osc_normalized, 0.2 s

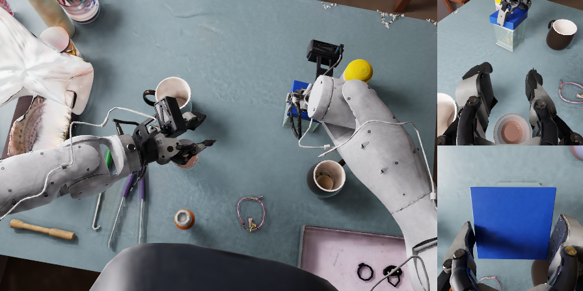R 544 -152 103, 34 9 -94, -3 -99 -10, 91. L 414 61 187, 50 -81 -31, -85 -53 1, 38. Camera 189 -6 1039, 23 4 -97, 17 -99 0

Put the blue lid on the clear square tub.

[0.001, -0.001, -0.018, -0.101, -0.095, -0.007, 0.16, 0.000, 0.000, 0.000, 0.000, 0.000, 0.000, 0.37]
